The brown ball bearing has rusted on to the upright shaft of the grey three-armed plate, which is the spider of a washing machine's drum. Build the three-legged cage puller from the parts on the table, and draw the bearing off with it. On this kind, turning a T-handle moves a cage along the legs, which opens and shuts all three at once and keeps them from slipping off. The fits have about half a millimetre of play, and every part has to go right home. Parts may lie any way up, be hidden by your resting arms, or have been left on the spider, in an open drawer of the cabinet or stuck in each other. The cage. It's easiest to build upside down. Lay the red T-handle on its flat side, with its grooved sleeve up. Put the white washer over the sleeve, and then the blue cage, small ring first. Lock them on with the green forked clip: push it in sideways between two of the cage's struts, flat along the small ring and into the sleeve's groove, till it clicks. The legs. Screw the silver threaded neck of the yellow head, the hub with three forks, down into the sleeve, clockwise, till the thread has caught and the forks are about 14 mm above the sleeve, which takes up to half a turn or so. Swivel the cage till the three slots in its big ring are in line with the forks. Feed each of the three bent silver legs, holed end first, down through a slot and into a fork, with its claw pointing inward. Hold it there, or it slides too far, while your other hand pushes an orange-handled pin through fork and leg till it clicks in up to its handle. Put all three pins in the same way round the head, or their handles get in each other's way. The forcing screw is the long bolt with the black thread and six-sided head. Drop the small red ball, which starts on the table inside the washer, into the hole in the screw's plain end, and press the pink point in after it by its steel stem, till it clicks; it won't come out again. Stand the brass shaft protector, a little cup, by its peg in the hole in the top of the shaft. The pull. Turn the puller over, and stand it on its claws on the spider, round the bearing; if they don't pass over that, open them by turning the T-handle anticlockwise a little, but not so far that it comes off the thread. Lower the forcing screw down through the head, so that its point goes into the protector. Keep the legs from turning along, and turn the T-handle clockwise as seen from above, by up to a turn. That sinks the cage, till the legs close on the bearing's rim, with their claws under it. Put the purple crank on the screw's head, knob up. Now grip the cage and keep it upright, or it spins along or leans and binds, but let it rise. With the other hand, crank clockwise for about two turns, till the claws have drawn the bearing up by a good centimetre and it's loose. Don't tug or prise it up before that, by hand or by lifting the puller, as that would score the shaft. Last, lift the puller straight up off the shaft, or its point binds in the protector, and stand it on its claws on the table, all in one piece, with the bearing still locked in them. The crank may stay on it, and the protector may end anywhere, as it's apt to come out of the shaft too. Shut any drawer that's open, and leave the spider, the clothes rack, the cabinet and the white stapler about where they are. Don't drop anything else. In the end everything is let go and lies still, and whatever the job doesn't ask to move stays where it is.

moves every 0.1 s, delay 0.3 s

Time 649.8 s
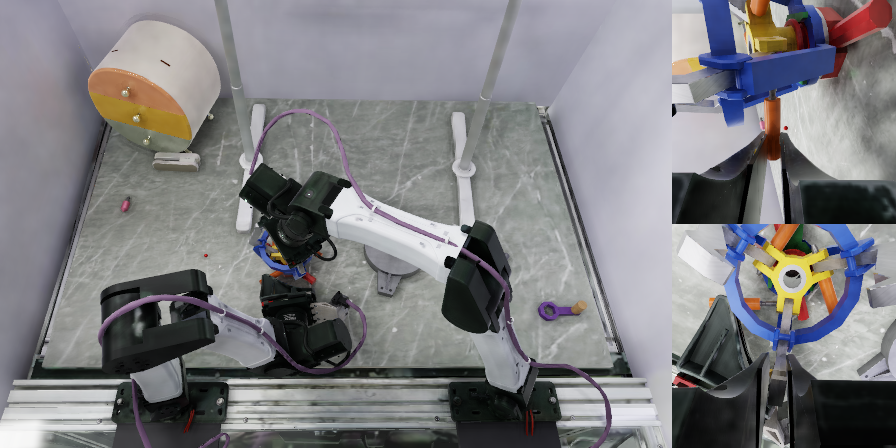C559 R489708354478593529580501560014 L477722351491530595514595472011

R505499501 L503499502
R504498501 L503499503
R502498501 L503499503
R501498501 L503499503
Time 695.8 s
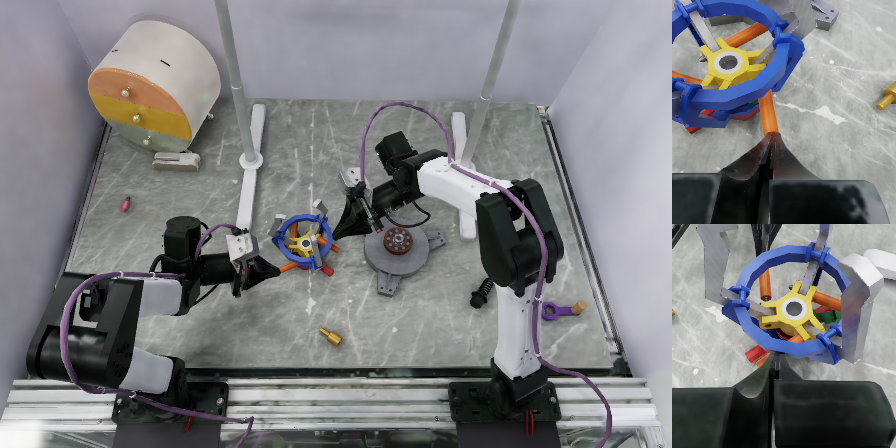C559 R508715371413535466464501593000 L482721355594523525526498404000

R498498497 L504496503
R498497496 L505495504502501500500
R497497496499499502500 L506494504
R497496495 L506493506
R497496494498498502500 L506493507503501499500
R497495494498498502500 L506492508503500499500
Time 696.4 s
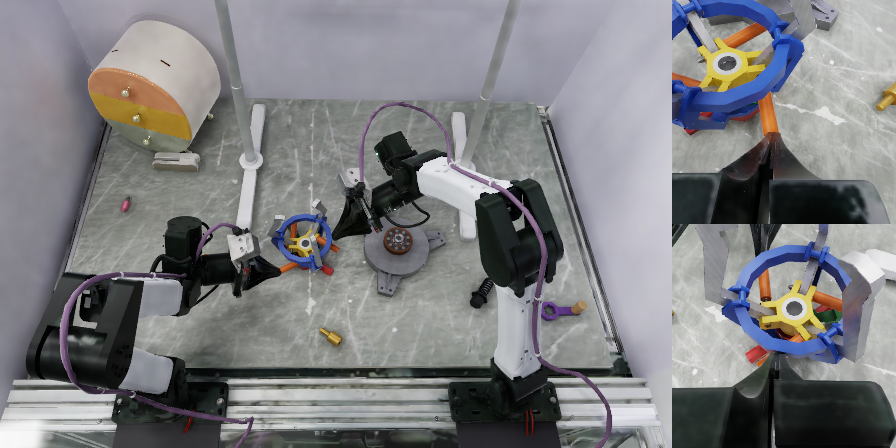C559 R507715370413535466464500593000 L482722355594524525527497404000

R496494493498498503500 L506492508503500499500
R496493494498498503500 L506493508503501499500
R496493493498498503500 L507493508504501499500
R496493493497498503500 L506493508504501499500
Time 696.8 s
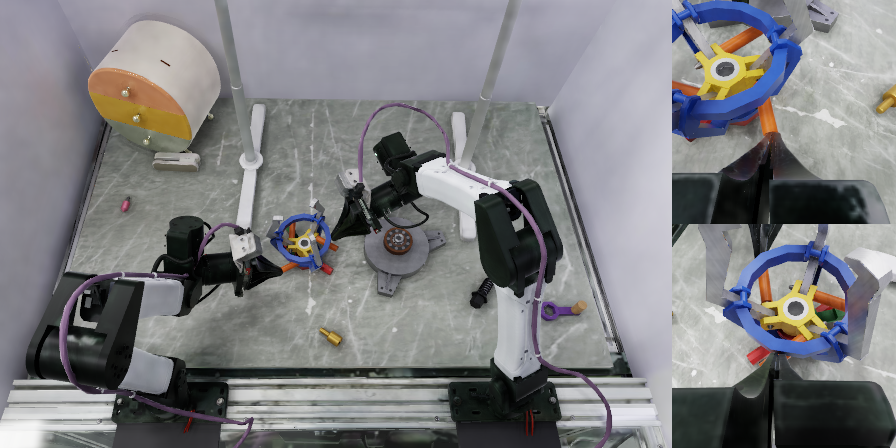C559 R507715370413535466463500593000 L483721355594524525527498404000

R496493493497498503500 L506493508504501499500
R496493493497498503500 L505493507503501499500
R496493493497498503500 L505494507503501499500
R497493494498498503500 L504494507503501499500
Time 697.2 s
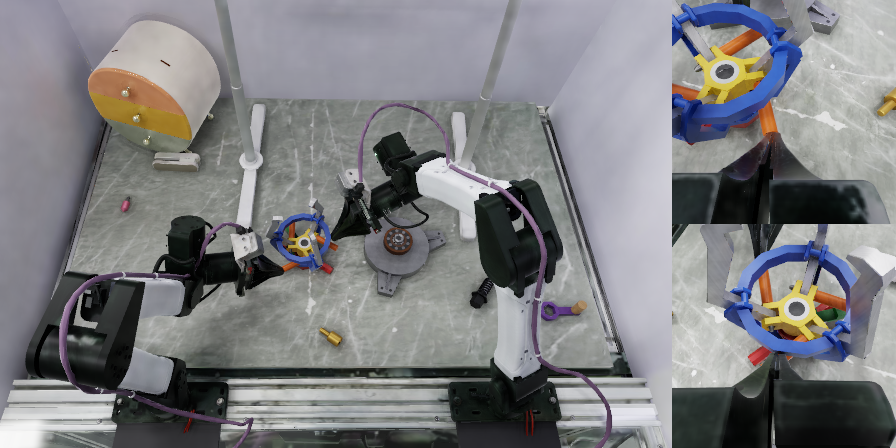C559 R507715370413535466463500593000 L484721355594524526527498404000

R497493495498498503500 L504495507503501499500
R497494495498498503500 L504495506503501499500
R497494496498499503500 L503494506504501500500
R496494496499499503500 L503494506504501500500
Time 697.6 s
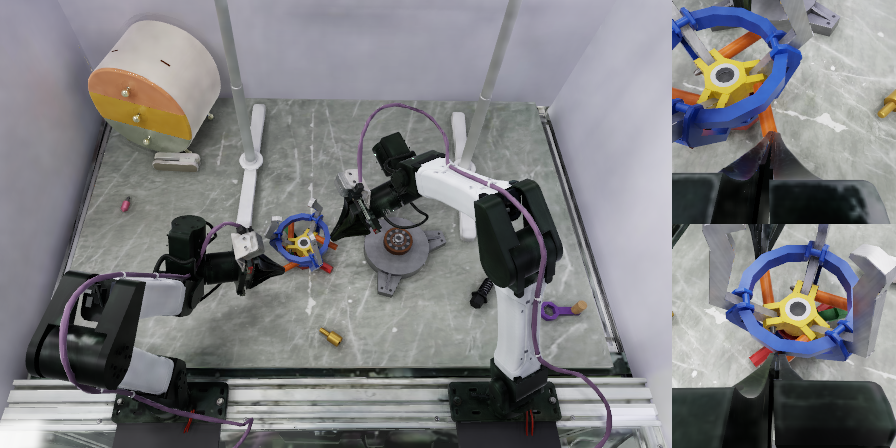C559 R507715370413535465463500593000 L484721356594524526527498404000

R496494497499499503500 L503494506504501500500
R501496499500499502500 L501496503502501500500
R505498501500500500500 L499498500501500500500
R514490508 L493497496
R523483514 L488497492500500500500
R522484516 L480495485
